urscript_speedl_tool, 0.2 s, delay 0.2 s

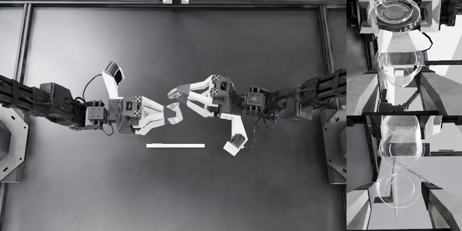R 22 672 251, -99 1 15, -1 -100 0, 46. L -5 668 187, 100 3 0, 3 -100 0, 31. Camera 812, 0 96 28, 100 0 0

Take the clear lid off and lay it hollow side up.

speedl(in_tool([0.000, 0.001, -0.004, 0.00, 0.00, 0.00]), a=5) # right
rq_move(84) # right
speedl(in_tool([0.000, 0.000, 0.000, 0.00, 0.00, 0.00]), a=5) # left
rq_move(146) # left
